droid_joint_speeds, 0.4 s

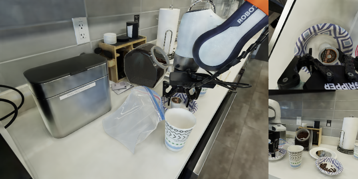R joints 6 5 16 -143 -5 149 61, 434 183 27, 0 -1 -100, 57 82 -1, 69. Camera 84 562 408, 75 -38 -54, -45 -89 1

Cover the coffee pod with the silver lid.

[0.00, -0.04, 0.01, 0.01, 0.03, -0.05, -0.02, 0.22]
